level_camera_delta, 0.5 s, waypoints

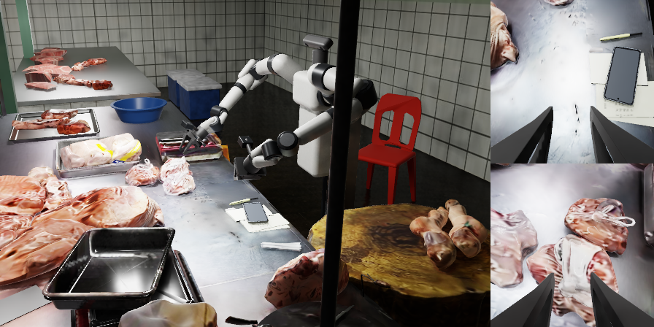R -278 689 2058, -70 63 -33, -57 -20 80, 35. L -15 607 1524, -38 70 60, 90 14 41, 36. Camera 831, 0 34 94, 100 0 0

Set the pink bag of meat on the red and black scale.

R478535483500496502499 L500500499500500500500
